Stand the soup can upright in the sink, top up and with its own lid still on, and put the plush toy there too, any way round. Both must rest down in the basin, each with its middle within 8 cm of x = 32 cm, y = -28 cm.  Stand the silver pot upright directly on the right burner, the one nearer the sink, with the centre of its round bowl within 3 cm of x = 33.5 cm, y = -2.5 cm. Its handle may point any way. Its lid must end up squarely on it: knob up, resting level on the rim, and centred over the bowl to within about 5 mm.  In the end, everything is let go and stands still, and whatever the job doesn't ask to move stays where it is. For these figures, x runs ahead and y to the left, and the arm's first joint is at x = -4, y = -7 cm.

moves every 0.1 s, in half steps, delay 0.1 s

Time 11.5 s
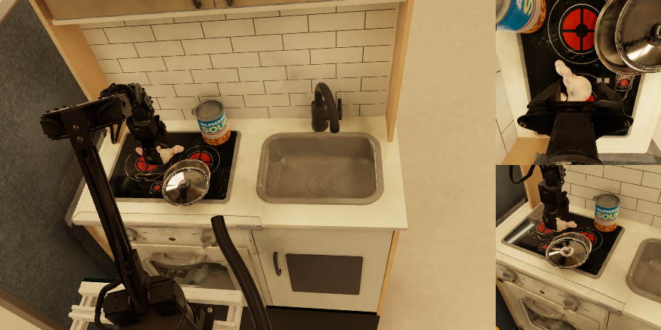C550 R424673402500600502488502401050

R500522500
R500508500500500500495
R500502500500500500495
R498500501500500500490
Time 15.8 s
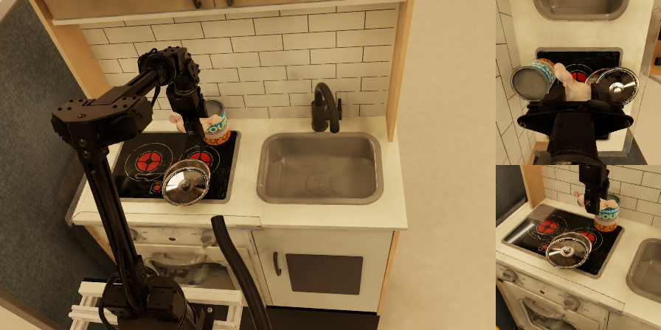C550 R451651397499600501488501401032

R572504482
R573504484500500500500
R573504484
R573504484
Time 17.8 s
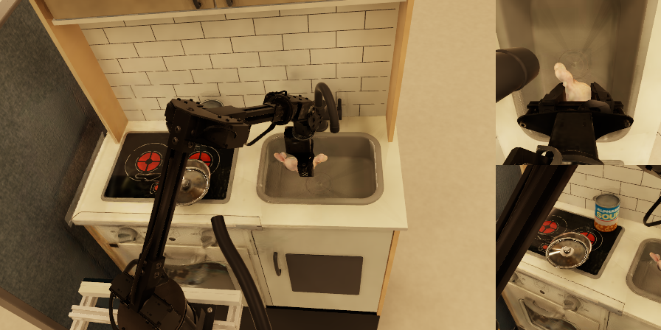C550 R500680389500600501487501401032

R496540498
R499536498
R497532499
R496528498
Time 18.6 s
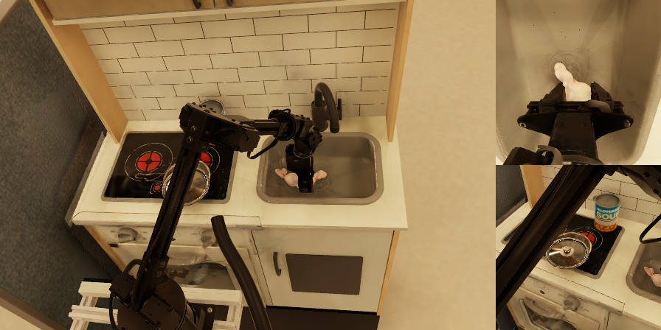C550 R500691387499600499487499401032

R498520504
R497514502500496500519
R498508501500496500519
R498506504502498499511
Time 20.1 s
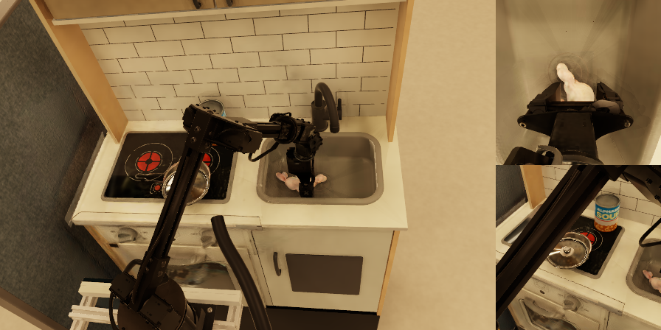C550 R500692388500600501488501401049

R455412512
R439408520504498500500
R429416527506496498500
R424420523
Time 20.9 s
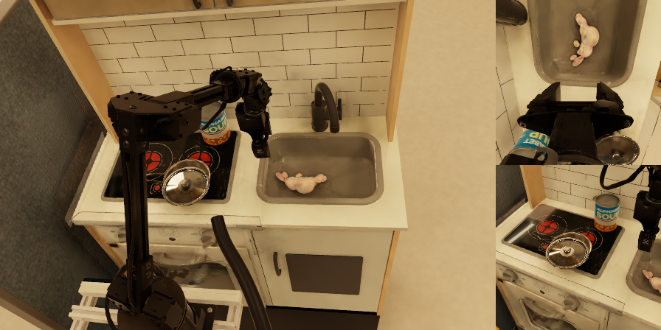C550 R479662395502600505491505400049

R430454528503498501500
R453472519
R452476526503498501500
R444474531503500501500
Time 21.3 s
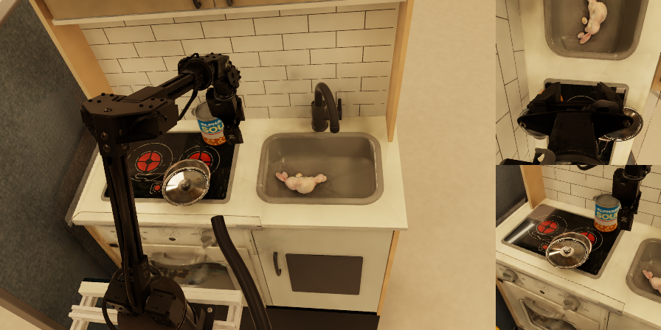C550 R468656399502600506493506400049

R459482521
R454490525503498501500
R447492532
R438492540503498501500
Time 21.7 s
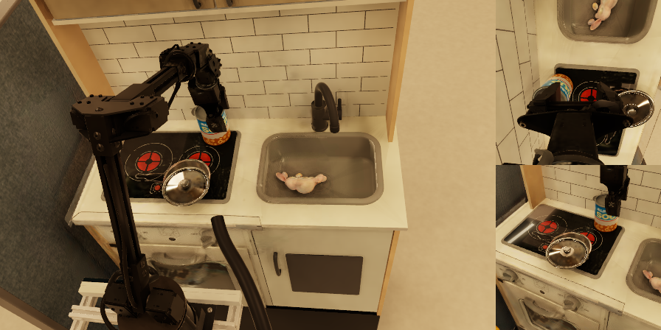C550 R460652405502599510493510401049

R437502538503496501500
R457506523
R466506517
R471504521
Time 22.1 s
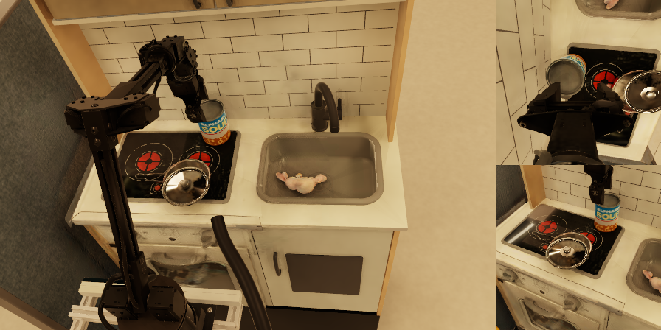C550 R450652412502599513495513401049

R470504519500500500500
R471506514
R478504510
R484504508
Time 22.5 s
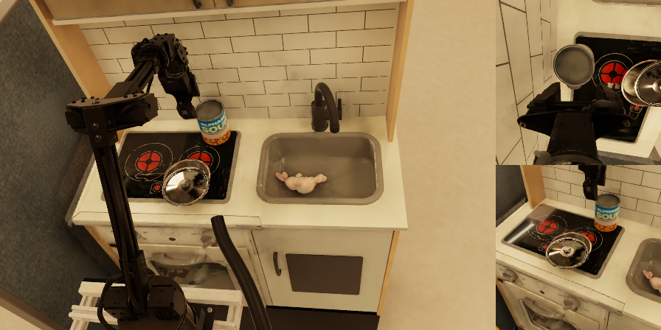C550 R445653415501599513495514401049

R487508506498502501500
R487510506
R487508506500502500500
R487508509
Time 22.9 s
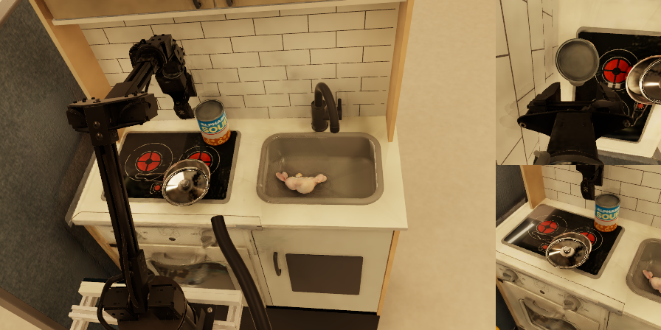C550 R443654417501599513495513401049

R487506506
R492502503
R496500500
R496500500
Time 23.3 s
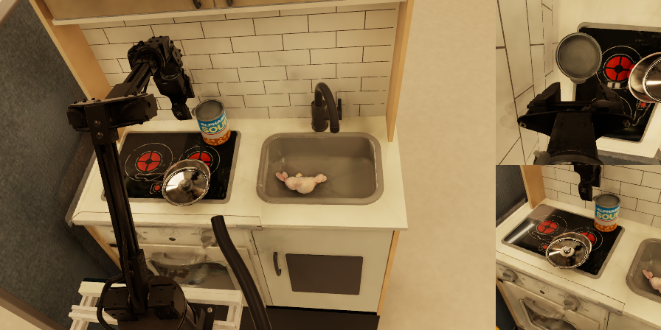C550 R442655418501599513495513401049

hold
hold
hold
hold
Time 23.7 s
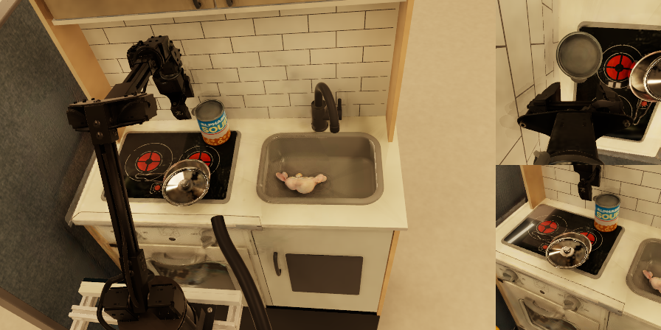C550 R442655418501599513494513401049

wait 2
R503512501
R507526500
R511530498
R512530497
R514528496
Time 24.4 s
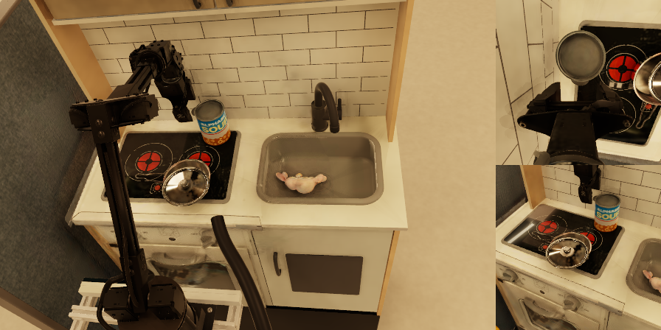C550 R442658419501599514494514401049

R517524496
R511516498
R509508496
R509504496500498500495
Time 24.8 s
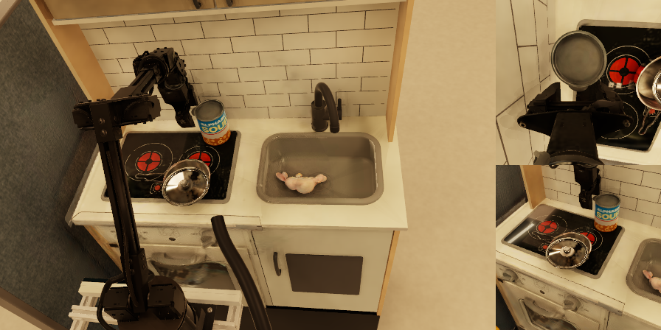C550 R442662418501599513494513401049

R508502497500498500495
R509502496500500500490
R511502498500500500490
R506500498500500500490
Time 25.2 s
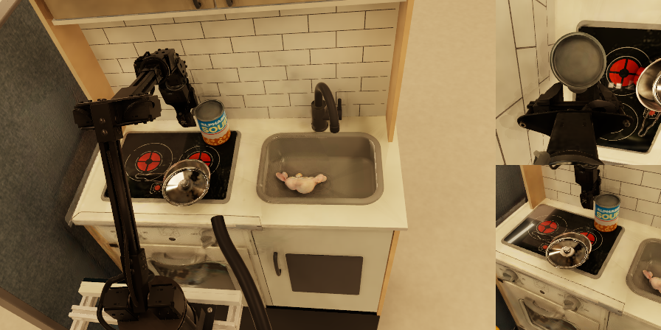C550 R443663418501599513494513401040

R503498501500500500490
R500498500500500500490
R502500499500500500490
R500500500500500500490
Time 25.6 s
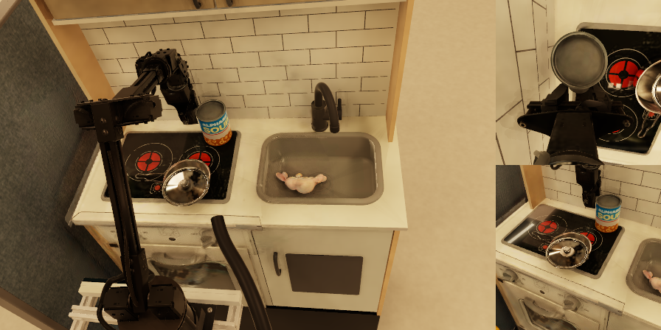C550 R443663418501599513494513401026

R500500500500500500490
R502500499500500500490
R500500500500500500495
R500502500500500500495
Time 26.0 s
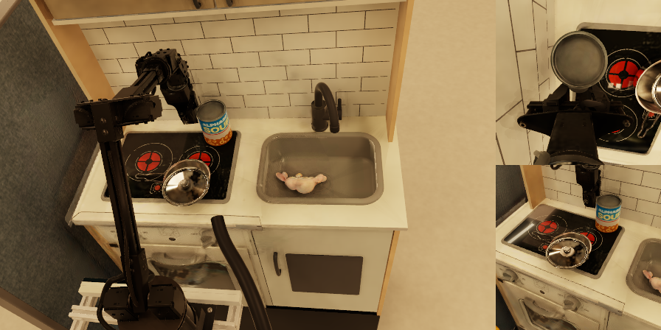C550 R443663418501599513494513401024

R496486493500500500495
R493470485500500500505
R490462485
R488456489
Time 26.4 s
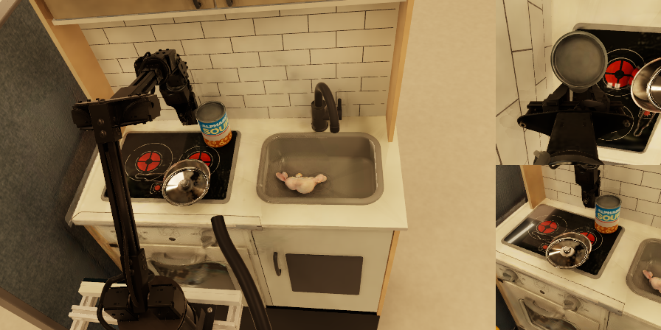C550 R443661416501599513494513401024

R490470492
R492488495
R493496497
R494496499
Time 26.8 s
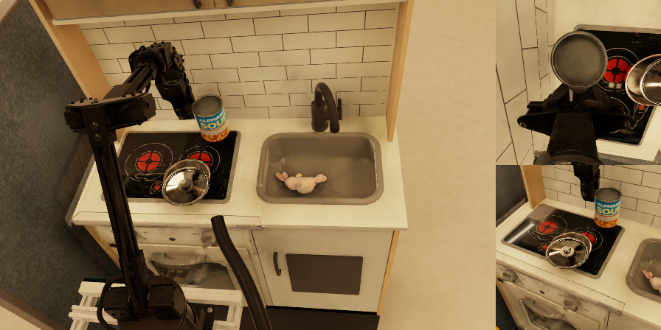C550 R443657416501599514495514401024

R494496499
R494496499
R496496500
hold
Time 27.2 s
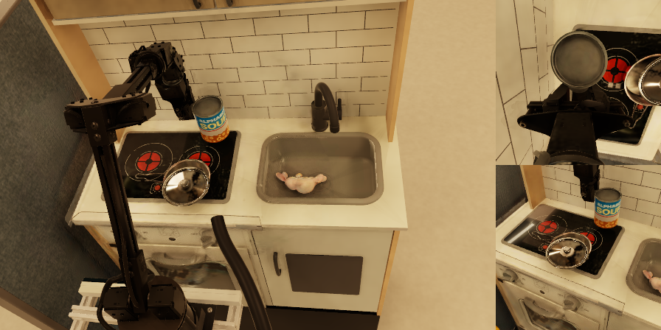C550 R443657415501599513495513401024

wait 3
R513500487
R530500476
R547500465
R559498462
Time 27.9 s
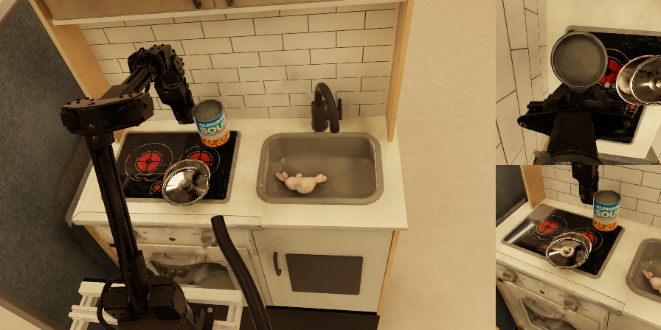C550 R444656411501599511496511401024

R569496460
R569498460
R566500462
R568504461
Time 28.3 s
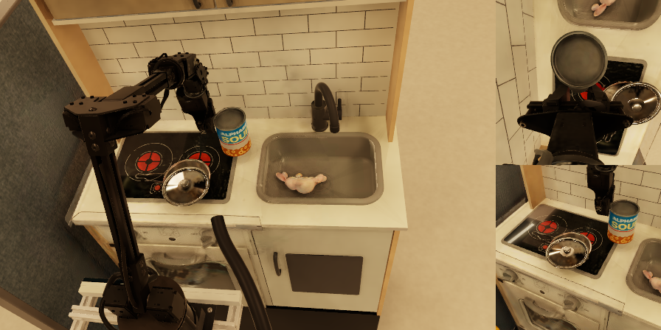C550 R456656403501599511496511401024

R569504463
R570504465
R571506466
R573508465
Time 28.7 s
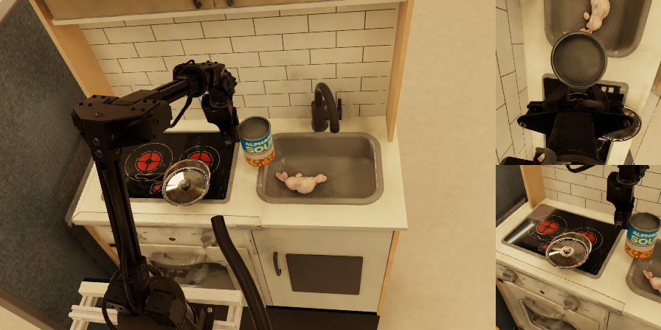C550 R468657396501599511497511401024

R572510468
R573514470
R575514473
R574520471
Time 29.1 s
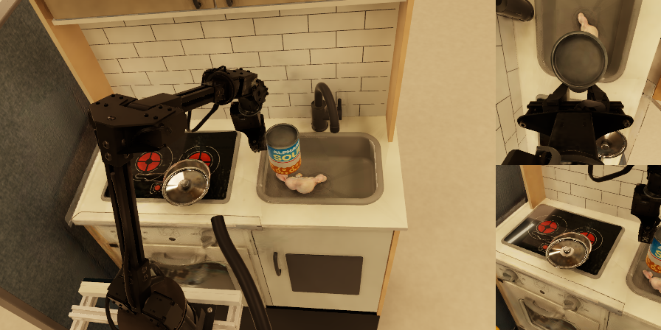C550 R481658390501599512497512401024

R574524474
R573528477
R572532480
R568540480
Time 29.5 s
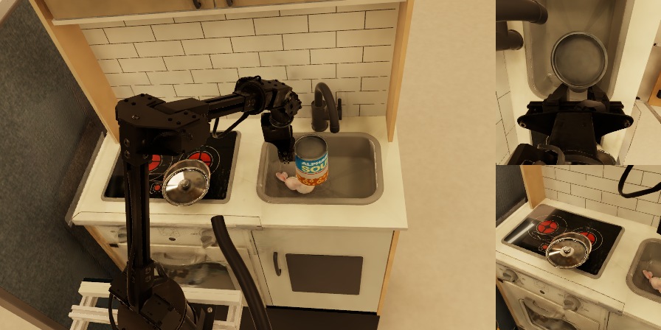C550 R494663385501599511497511401024

R556546483
R541548486
R531542489
R521536496
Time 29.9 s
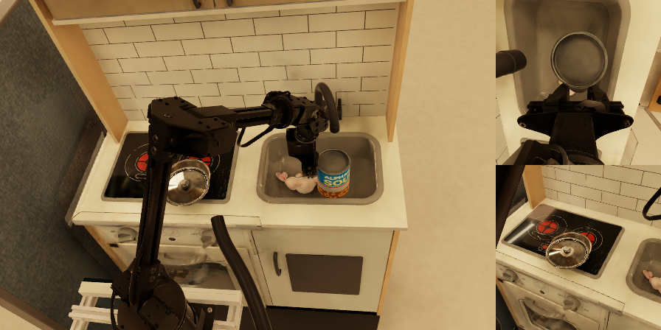C550 R502670382501599511495511401024

R513530499
R509528499
R508524497
R506520498
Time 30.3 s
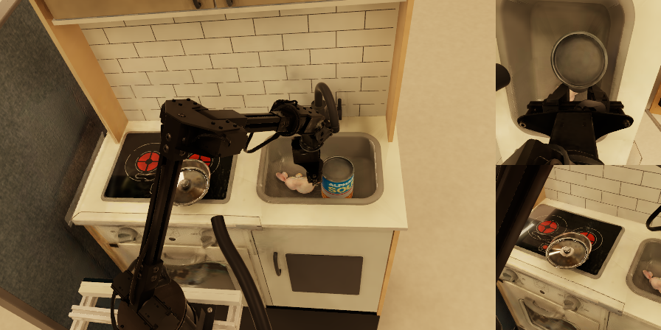C550 R504676382501599511495511401024

R506516498
R508518497
R506518498
R505518497
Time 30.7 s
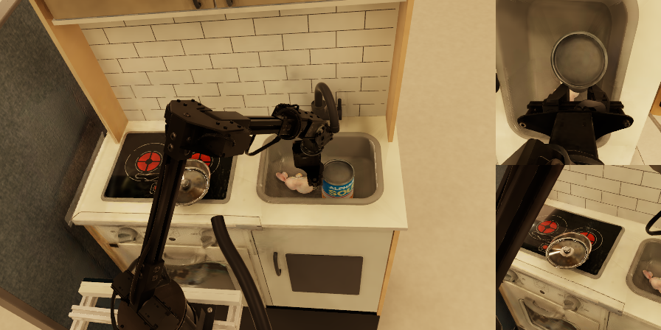C550 R504678382501599511495511401024

R505510497502500499516
R507508496502500499516
R506506498502502499510
R506504498
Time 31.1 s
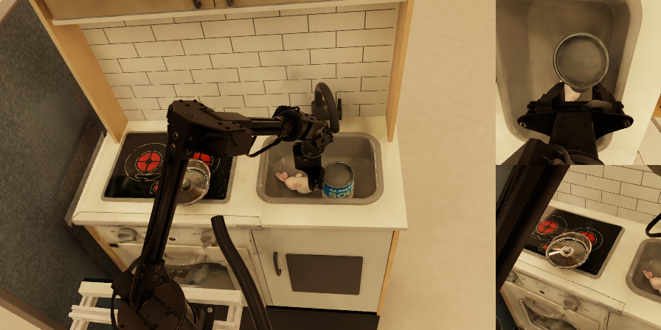C550 R504679382501599512496512401038

R506504498
R506504498
R503502498
R501504497
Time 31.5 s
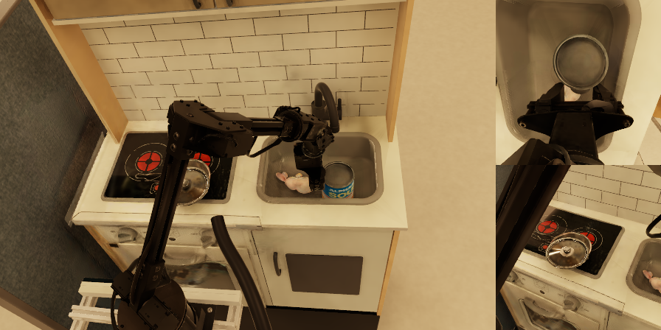C550 R505679382502599512495513401039

R502504499
hold
hold
hold
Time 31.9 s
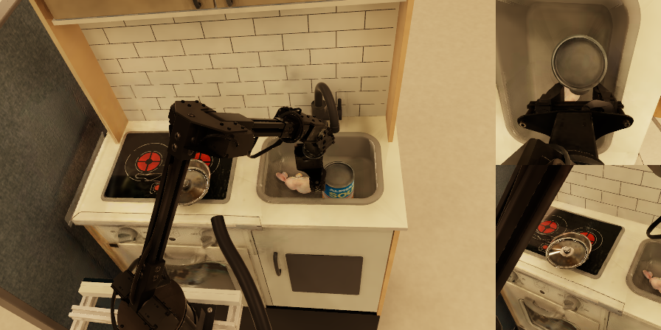C550 R505680382502599512495513401039

hold
R490482499
R480466499
R459456495
R440448498498500501500
R426458495496502500500
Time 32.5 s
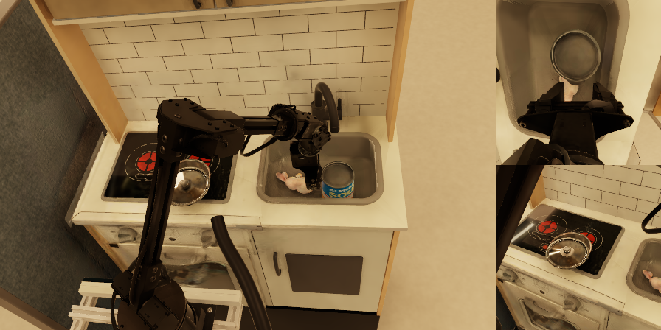C550 R503676380503599513494513401039

R421470499
R421476499496498500500
R425478498
R423478499497498499500
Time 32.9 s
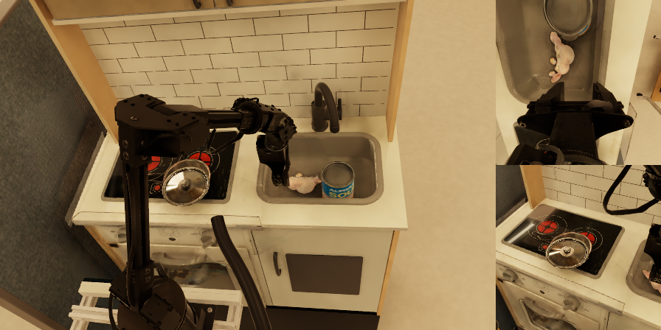C550 R487669379500599511490511401039

R422480498496500500500
R422480500
R422484500496498498500
R423486502
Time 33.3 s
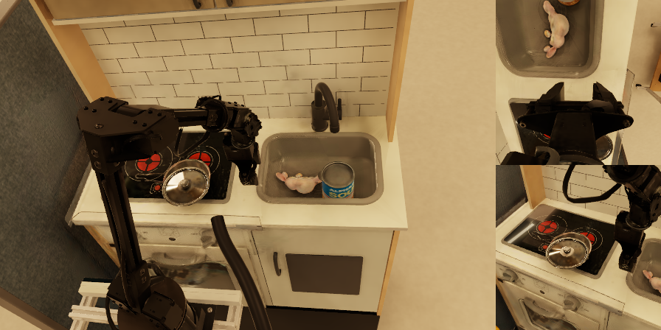C550 R474666379499600509488509401039

R421486506497496499500
R422488505496498500500
R423490506494498499500
R421494506494498499500
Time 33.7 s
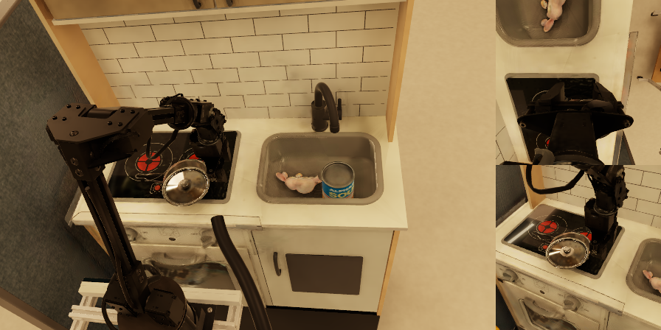C550 R459663380500600508485508402039

R423496509494498499500
R423498509494498499500
R422498512494496499500
R424498518496496500500
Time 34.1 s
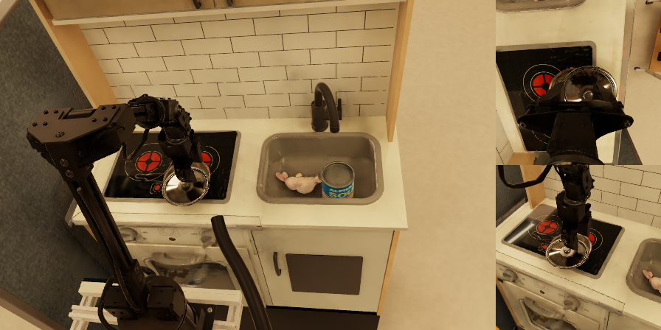C550 R444663382500600505482505402039

R429502515
R452504507496498498500
R460504504496500498500
R461502506
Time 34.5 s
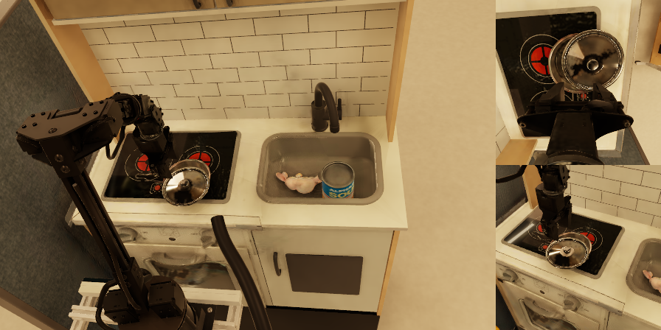C550 R434662385499600504483504402039

R464504507497498499500
R467504504
R475504502
R479506501497500499500
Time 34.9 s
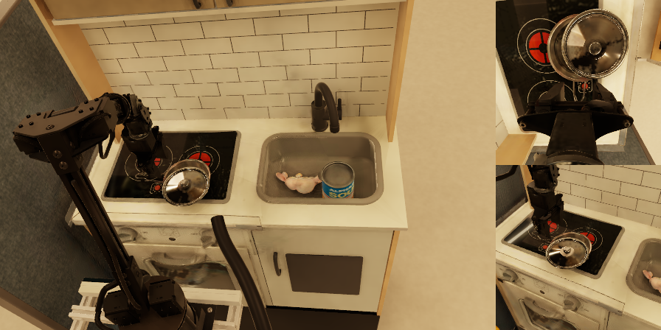C550 R427663386499600503482503402039

R481508500
R483508499494500499500
R482508502
R485508503
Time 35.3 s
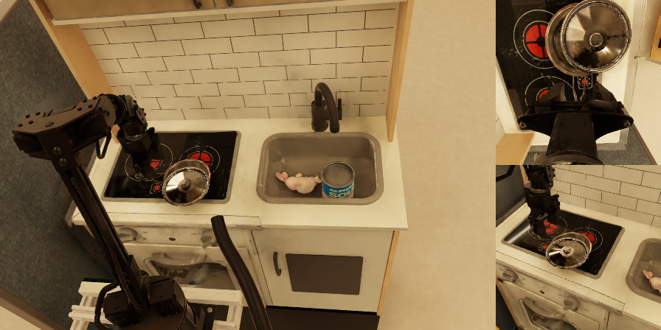C550 R425665387499600502482502402039

R488506500
R492502498
R494500499
R494500499
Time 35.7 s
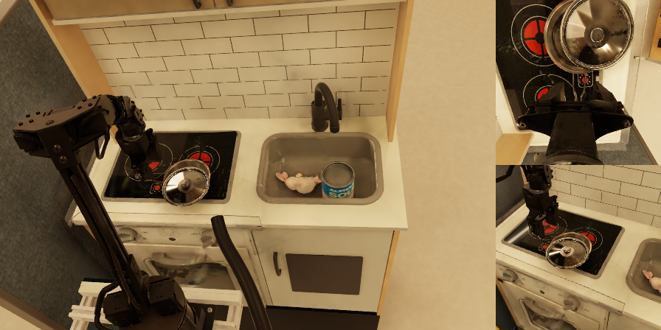C550 R424665387499600501482501402039

R494500499
R494500499
R494500499
hold
hold
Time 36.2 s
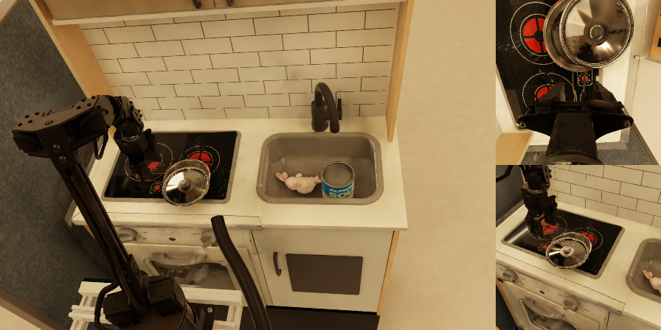C550 R423665387499600501482501402039

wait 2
R501514497
R502528496
R501540494
R501542497
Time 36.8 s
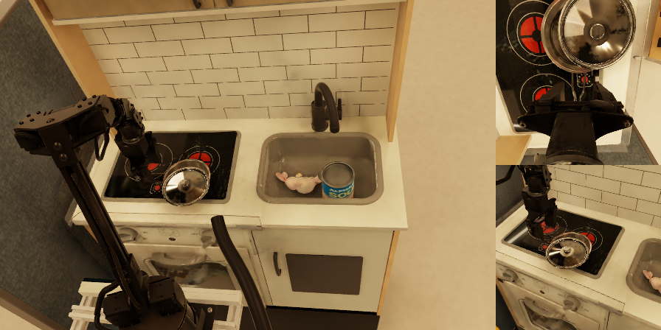C550 R423668387500600501482501402039

R501528494
R500518496
R502516499
R502514499500500500495
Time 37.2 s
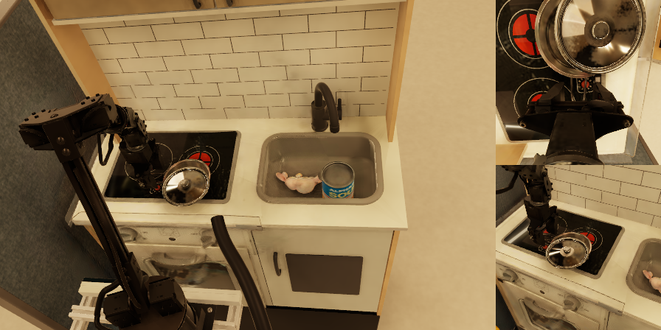C550 R423673387500600501482501402039

R501508497500500500495
R502504499500500500490
R502502499502500499490
R501500497502500499490
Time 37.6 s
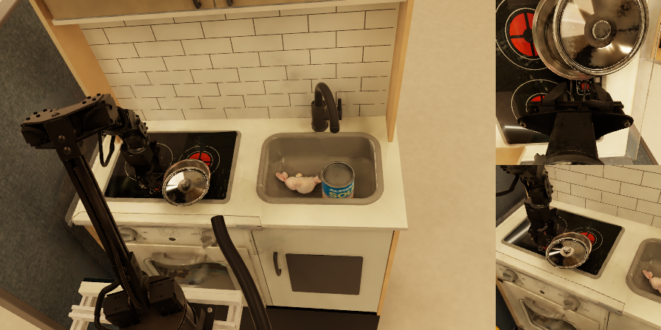C550 R423674387500600500482500402032

R501502497500500500490
R502502499500500500490
R500500500500498500490
R500500500500500500495
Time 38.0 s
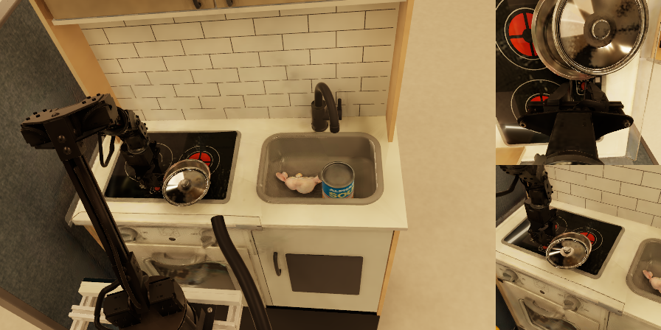C550 R423674387500600500482500402023

R502500499500500500495
R501486502501500502495
R505474504500500500505
R507466503
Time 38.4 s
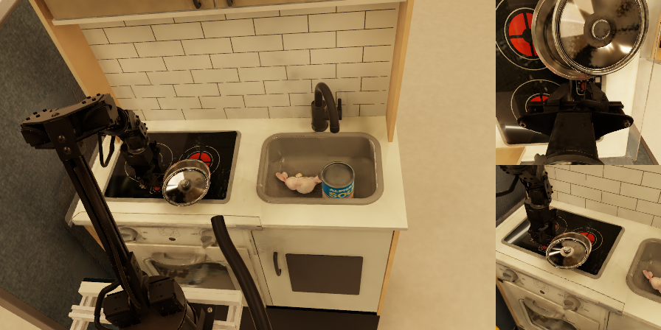C550 R423674387500600500482500402023

R504460507
R503472508
R502486506
R502490506
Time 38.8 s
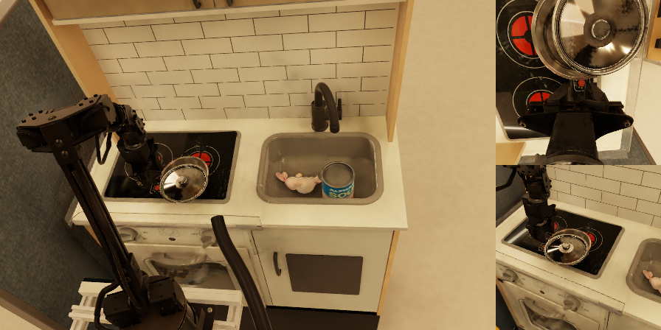C550 R423671386500600499482499402023

R503488508
R500490507
R500492504
R502496503
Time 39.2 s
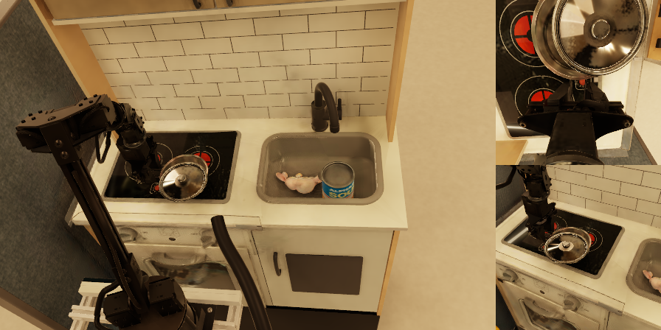C550 R423670386500600499482499402023

hold
hold
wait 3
R505502504500484500500
R505504508500470500500
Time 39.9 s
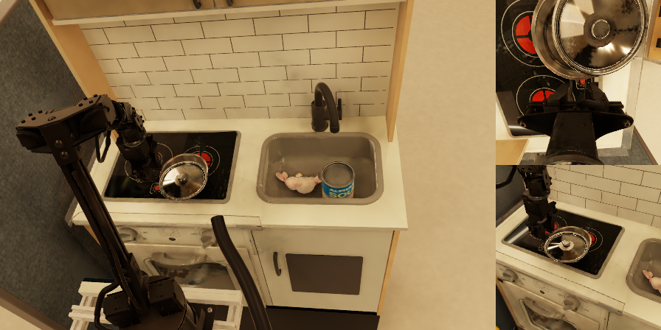C550 R423669387500600499484499401023

R509506513500464500500
R508510512500462500500
R509510513500464500500
R509512513500464500500
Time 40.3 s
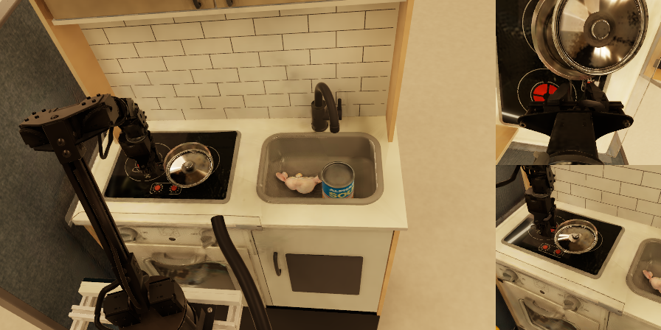C550 R424669389499600501506501400023

R510512515500464500500
R509512513499464498500
R507512515500468500500
R506514510500474500500
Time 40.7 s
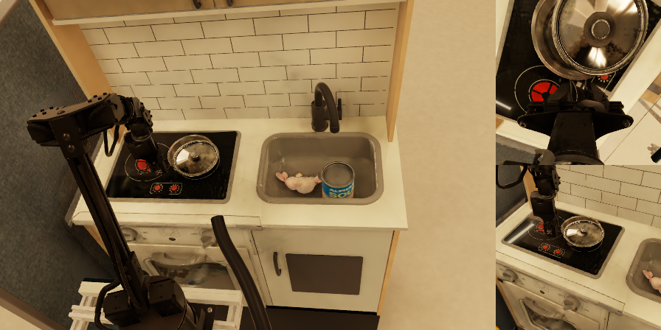C550 R426671392499600500536501407023

R507516507499476498500
R503518505499486498500
R500518504
R501516502
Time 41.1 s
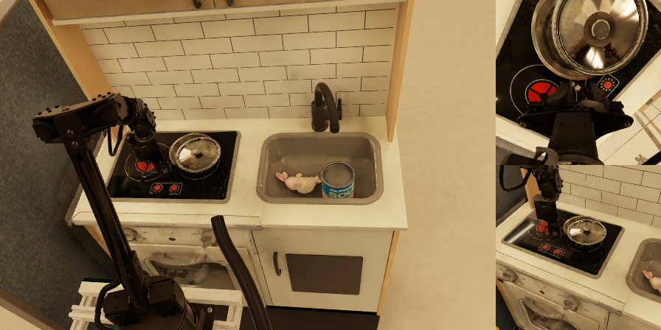C550 R427674393500600499547499412023

R502510503
R500506504
R501506502
R501506502
